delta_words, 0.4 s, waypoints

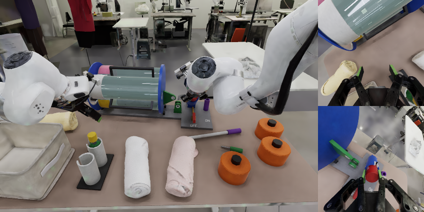R 158 448 736, 8 71 70, 83 -44 35, 43. L -280 436 572, 17 86 48, 85 12 -51, 86. Camera 568, -1 57 82, 100 2 0

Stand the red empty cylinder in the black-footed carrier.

R up 13 near 13 tipaway 0 close 40
